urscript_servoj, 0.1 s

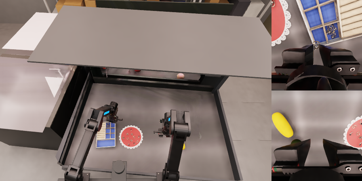R joints -8 125 54 -19 -1 -7, 298 -289 194, -2 0 -100, 1 100 0, 29. L joints -17 170 118 -34 -1 -2, 468 110 65, 5 -3 -100, 23 97 -1, 13. Camera -93 -47 1344, 57 -2 -82, -1 -100 2
servoj([-0.1382, 2.1858, 0.9432, -0.3367, -0.0144, -0.1159]) # right
rq_move(166) # right
servoj([-0.2897, 2.9684, 2.0676, -0.5858, -0.0106, -0.0410]) # left
rq_move(216) # left

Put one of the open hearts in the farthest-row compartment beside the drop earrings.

rq_move(162) # right
servoj([-0.2713, 3.0868, 2.1982, -0.6331, 0.0023, 0.0047]) # left
rq_move(223) # left
